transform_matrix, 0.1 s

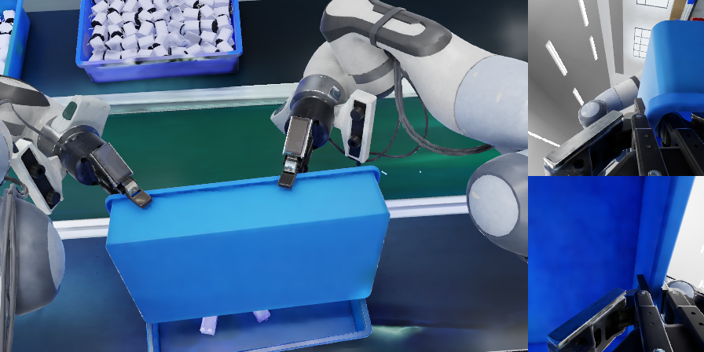R 376 -29 379, -89 38 27, 29 1 96, 12. L 364 183 377, -70 -68 23, -28 -3 -96, 12. Camera 51 31 1081, 44 -4 -90, -8 -100 0
right matrix: -0.361 0.291 -0.886 0.376 -0.925 0.008 0.379 -0.029 0.117 0.957 0.266 0.379; gripper: 0.012
left matrix: -0.658 -0.284 -0.698 0.364 0.734 -0.032 -0.679 0.183 0.170 -0.958 0.229 0.377; gripper: 0.012

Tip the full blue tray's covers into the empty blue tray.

right matrix: -0.391 -0.100 -0.915 0.335 -0.919 -0.009 0.394 -0.029 -0.048 0.995 -0.088 0.393; gripper: 0.000
left matrix: -0.679 0.096 -0.728 0.315 0.732 0.007 -0.682 0.183 -0.061 -0.995 -0.075 0.391; gripper: 0.000
